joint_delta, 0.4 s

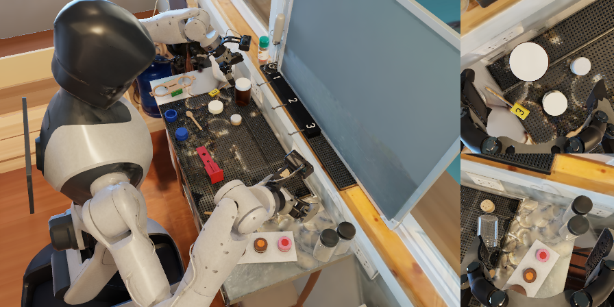R joints -58 -23 101 -122 -15 13 78, 458 -340 262, 79 22 -57, 28 -96 1, 121. L joints 9 -25 -30 -96 3 -1 -67, 529 287 163, 50 -31 -81, -49 -87 3, 121. Camera 106 -749 1082, 22 58 -78, 93 -36 0

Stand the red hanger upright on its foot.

L455500554511507508503500
